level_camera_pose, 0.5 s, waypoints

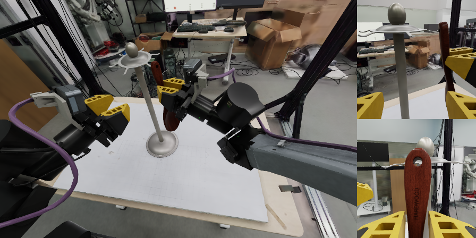R -55 209 303, -83 -29 47, 49 0 87, 17. L -166 213 255, 59 -13 80, 81 0 -59, 54. Camera 555, -6 74 67, 100 8 0
R486552326417471547549500587017 L459553314559487580581500441054

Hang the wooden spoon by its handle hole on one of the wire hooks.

R486553327417471547549501587000 L459553314559487580581500441055
